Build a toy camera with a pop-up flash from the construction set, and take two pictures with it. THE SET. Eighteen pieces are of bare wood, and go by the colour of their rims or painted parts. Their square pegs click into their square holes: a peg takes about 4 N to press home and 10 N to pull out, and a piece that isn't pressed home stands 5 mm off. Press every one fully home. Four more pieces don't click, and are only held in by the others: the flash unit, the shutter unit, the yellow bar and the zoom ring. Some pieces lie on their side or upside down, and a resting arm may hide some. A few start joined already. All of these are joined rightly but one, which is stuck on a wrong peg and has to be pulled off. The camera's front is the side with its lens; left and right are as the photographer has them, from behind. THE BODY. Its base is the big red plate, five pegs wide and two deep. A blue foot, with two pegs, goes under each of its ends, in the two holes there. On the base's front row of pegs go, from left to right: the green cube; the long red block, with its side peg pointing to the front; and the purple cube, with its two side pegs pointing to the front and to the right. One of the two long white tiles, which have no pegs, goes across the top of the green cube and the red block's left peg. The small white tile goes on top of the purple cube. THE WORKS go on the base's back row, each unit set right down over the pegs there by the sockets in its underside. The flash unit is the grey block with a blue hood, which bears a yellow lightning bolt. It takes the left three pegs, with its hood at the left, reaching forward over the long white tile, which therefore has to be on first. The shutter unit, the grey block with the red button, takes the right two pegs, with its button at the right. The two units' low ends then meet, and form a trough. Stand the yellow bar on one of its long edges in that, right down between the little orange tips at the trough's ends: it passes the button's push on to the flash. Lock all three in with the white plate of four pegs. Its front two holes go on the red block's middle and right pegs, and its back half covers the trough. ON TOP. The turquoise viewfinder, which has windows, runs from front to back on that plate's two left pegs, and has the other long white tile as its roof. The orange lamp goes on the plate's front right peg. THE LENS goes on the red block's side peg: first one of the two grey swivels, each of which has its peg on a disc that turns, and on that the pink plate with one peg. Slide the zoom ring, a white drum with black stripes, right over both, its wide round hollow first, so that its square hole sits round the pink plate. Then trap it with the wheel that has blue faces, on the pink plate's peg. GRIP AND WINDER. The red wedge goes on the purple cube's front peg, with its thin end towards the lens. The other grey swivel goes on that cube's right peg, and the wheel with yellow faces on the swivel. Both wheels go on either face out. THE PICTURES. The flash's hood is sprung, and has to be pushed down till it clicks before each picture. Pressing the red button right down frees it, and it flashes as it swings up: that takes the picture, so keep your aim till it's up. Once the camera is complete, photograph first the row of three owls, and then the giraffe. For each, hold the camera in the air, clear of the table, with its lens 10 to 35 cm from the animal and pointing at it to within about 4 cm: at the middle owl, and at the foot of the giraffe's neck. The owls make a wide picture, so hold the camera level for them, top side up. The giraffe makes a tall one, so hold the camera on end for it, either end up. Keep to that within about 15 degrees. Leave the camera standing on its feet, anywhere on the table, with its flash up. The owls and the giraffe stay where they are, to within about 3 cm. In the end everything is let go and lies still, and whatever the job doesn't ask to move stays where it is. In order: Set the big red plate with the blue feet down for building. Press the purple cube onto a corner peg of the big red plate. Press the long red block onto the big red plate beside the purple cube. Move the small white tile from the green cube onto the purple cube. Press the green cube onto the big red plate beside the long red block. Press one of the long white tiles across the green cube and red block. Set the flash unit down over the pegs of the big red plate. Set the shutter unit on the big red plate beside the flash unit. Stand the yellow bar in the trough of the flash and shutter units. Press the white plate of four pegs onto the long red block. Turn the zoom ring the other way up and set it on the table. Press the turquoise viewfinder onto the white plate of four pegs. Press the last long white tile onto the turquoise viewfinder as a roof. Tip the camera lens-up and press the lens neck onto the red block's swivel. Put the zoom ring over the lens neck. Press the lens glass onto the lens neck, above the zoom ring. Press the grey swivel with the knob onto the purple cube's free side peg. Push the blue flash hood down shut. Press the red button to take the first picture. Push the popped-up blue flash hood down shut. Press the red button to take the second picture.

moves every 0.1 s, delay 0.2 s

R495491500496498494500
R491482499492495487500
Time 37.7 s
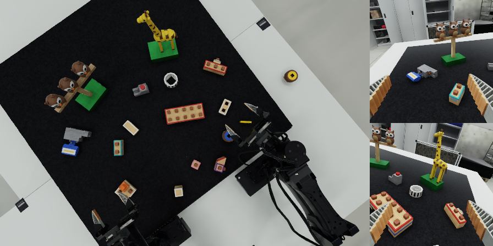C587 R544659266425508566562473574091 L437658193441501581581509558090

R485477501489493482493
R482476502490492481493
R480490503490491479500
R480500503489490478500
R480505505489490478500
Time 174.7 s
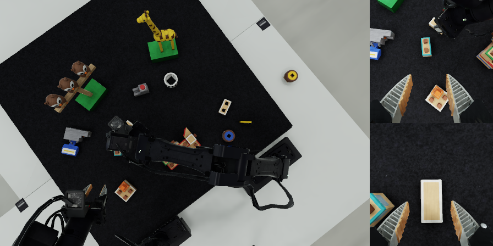C587 R445695255458585531565504576052 L433647207502582557600502494040

R499530502
R500528502
R500526501
R500524501
R500524501
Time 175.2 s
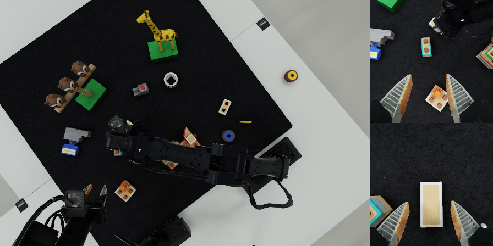C587 R445697256458585532565504576052 L433647207502582557600502494040

R501525501
R502523500
R502514500
R501505500
hold
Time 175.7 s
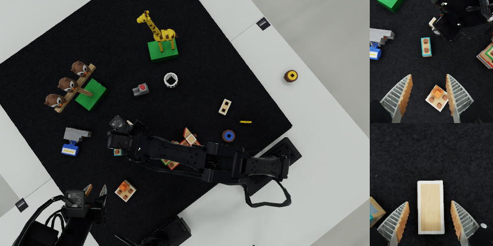C587 R445702256460586531565503576052 L433647207502582557600502494040

hold
hold
hold
R502500500500500500460 L491496506497493497500
R502500500500500500460 L482492513494487494500
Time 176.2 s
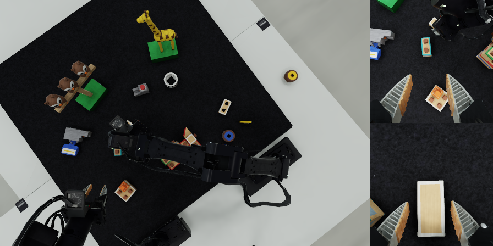C587 R444703256459586531565503576052 L433647207502582557600502494040

R502501499500500499478 L475493519492481492500
R502500499500500499480 L474496520490478492500
R502490500500500499480 L477504519489477491500
R502480499500500499480 L477508518488475491500
R508470495500492497490 L476512518488474492500
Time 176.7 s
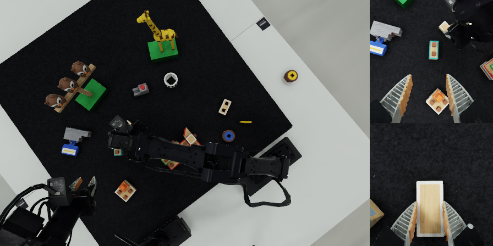C587 R444703256459586532565503576031 L425645214500586552599494510040

R514460491499485495490 L477514519488473493500
R517456487499478494490 L477516520489473494500
R518455484498475495490 L477518520489473495500
R520463481498473495490 L477521520489472496500
R523471479497471494490 L478523520489472497500
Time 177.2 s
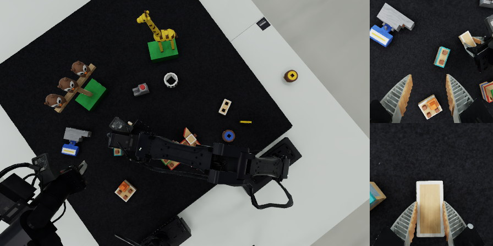C587 R448696255461588527556499583031 L416651223496592539591487539040

R524476477497470494490 L479525521490472499500
R524476477496470496490 L480527521490471500500
R524474476496470498490 L480529521490471501500
R524473476496470499490 L480531521491471502500
R523473476496470501490 L481533519491471503500
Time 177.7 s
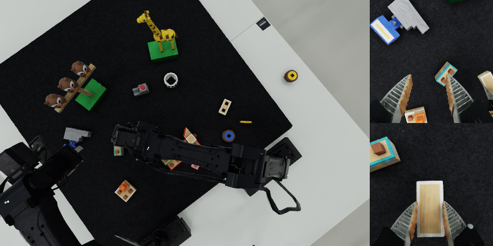C587 R457689250463592513526497596031 L408662233492596527573488567040

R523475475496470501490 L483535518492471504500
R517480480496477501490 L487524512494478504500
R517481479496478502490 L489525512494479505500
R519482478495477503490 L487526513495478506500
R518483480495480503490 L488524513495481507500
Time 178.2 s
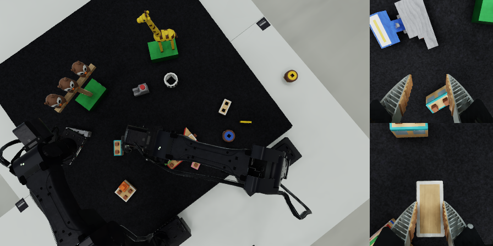C587 R465684245463593499495499600031 L403676241486598514550495586040

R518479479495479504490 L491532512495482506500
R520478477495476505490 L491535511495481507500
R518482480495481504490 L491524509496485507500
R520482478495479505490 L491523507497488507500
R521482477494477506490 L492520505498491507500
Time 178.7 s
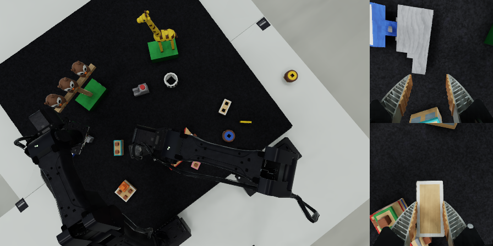C587 R472682240464592488472502596031 L401688247481598506531500595040

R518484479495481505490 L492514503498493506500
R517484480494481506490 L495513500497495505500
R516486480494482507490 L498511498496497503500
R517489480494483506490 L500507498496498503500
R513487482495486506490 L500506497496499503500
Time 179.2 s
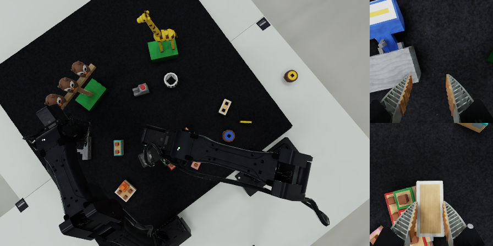C587 R478680235465591478452503588031 L399693249477597505522500598040

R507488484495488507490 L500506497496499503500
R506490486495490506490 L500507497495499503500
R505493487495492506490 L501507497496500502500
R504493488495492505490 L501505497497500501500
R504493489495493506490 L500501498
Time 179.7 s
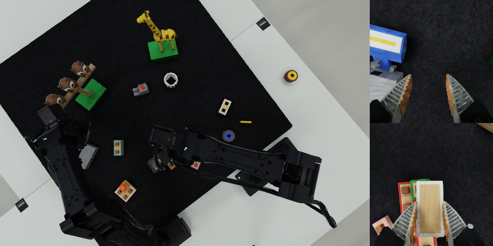C587 R483681232466589471440503580031 L399694249475597504521502598040

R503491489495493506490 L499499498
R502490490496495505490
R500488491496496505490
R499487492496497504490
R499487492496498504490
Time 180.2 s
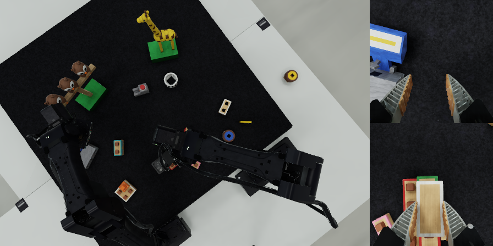C587 R485683230466589468436503577031 L399695249474596502521504598040

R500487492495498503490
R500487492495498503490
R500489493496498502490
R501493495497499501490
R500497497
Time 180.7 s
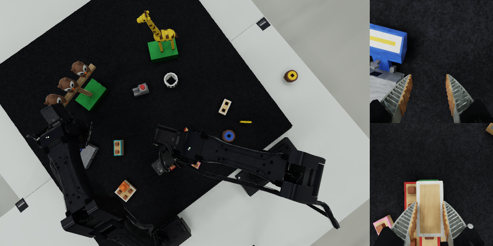C587 R485681229464587466434502576031 L399695249474596502521504598040

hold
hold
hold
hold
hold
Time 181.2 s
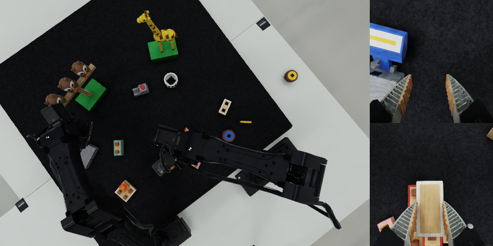C587 R485680228463586464434503575031 L399695249474597501521504598040

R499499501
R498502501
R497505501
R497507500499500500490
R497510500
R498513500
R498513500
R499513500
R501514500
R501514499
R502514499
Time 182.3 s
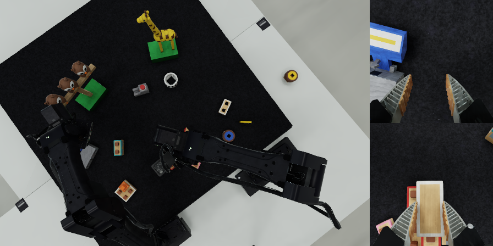C587 R484680228462585464434502575031 L399695249474597502521504598040

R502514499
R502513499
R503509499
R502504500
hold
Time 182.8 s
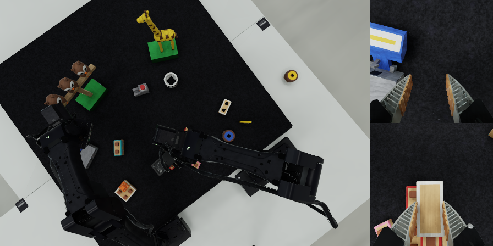C587 R484682228464586463434504575031 L399695249474597502521504598040

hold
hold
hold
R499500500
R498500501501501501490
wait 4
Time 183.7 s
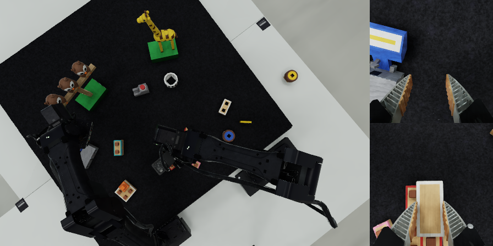C587 R484683228463585463434504575031 L399695249474597502521504598040

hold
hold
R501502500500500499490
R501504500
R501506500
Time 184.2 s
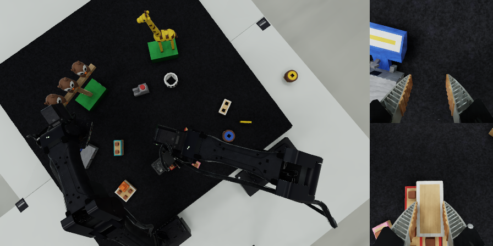C587 R484683228463585463434504575031 L399695249474597502521504598040

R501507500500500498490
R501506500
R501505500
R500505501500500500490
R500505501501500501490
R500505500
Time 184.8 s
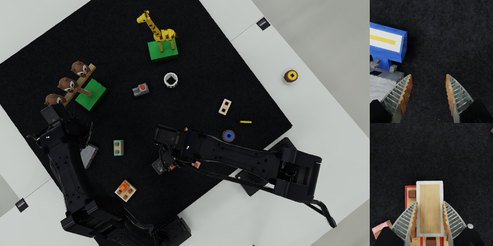C587 R484684228464586463434504575031 L399695249474597502521504598040

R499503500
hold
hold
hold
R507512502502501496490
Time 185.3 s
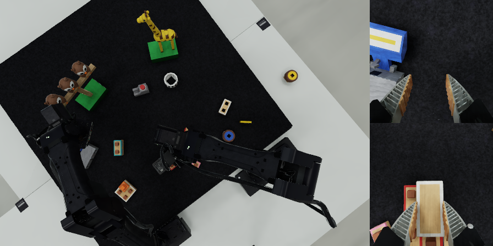C587 R484686228463585463434504575031 L399695249474597502521504598040

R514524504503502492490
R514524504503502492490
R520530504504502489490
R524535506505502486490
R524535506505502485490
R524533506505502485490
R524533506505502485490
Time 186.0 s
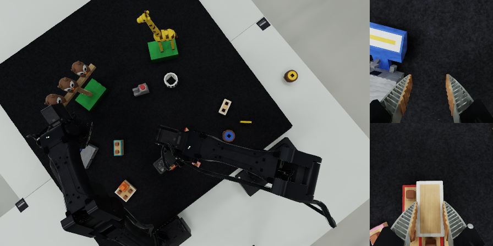C587 R484687228462585464434503575031 L399695249474597502521504598040

R514519504503501491490
R504505501501500497490
R504506501501500497490
R504507502501500497490
R504507502502501497490
R505507502502501496490
R505507502502501496490
R506507502502501496490
R505506502501500497490
R504506502501500497490
R504506502501500497490
R504506501501500497490
R504506501501500497490
R504506502501500497490
R504506501501500497490
R504506501501500497490
R504506502501500497490
R504506501501500497490
R502501501501500500490 L498492493501492498500
R500496500500500503490 L496484487503485497500
R500497500 L495481481504478495500
R500498500 L491477478506474495500
R500498499500500502522 L490479477507472495500
R500498499500500502522 L493483478507472495500
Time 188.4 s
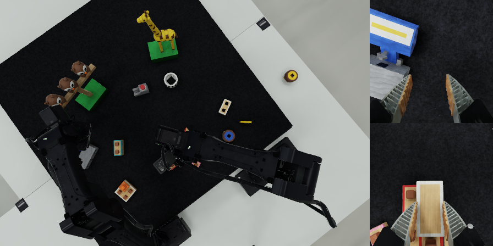C587 R484687228462585464434503575031 L399694245478598499510503599040

R499497499499500502517 L497489477506472494500
R494490497498499505500 L499495476504472493500
R495480499497499505500 L499497476504471493500
R498472500497499505500 L498498476504471493500
R498473499497499505500 L500497476504471493500
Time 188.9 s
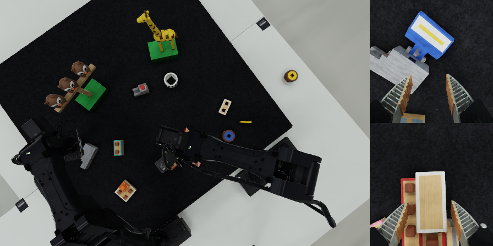C587 R486689229465587467435503576051 L396688237483599500477496597040

R495473499498498506500 L500496477504471494500
R493476498498498506500 L501497477504471494500
R493479498499498506500 L501499477503471494500
R493480498499498506500 L500500478503471494500
R493481498499498506500 L499502479503471494500
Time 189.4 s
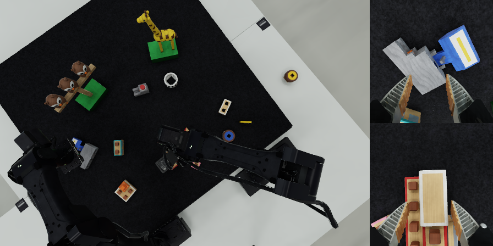C587 R487687229465587466436505576051 L396688228491600499446496584040

R493482499499498506500 L501504480503471494500
R495488499499499504500 L501505482503474495500
R498495499 L501504487503478496500
L500504492503484498500
L499505495503488499500
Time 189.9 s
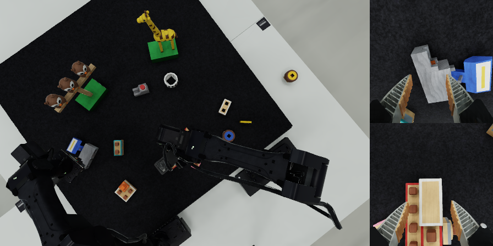C587 R486682229461585464434502575051 L397690220499600498422500562040

L499506496502490499500
L498506496502491499500
L497507496502492499500
L498507495501493499500
L498504496501494499500
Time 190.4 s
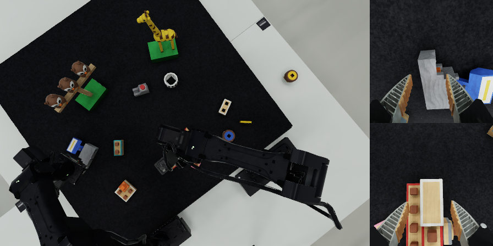C587 R486682229461585464434502575051 L397693219500600500415500552040

L498501498501496499500
L498500498501497499500
L498500497501497499500
L498500497
L499499497
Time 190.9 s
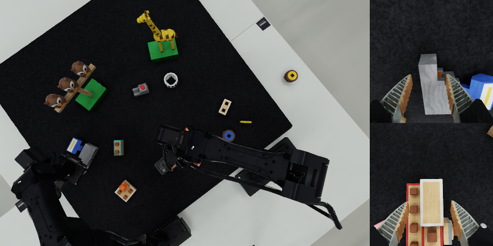C587 R486682229461585464434502575051 L397694218501600500413500549040

L499500498
L501500499
hold
hold
hold
